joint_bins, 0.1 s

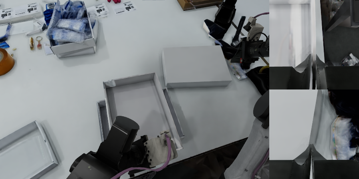R joints -41 139 127 -50 -30 -25, 465 -540 90, 64 10 -76, -7 -98 -18, 0. L joints -44 75 53 -33 32 37, 171 -39 138, -3 -72 -69, -100 4 0, 6. Camera 112 20 703, 46 -13 -88, -27 -96 0

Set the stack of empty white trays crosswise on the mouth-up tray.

128 128 128 128 128 128 0 128 128 128 128 128 129 0
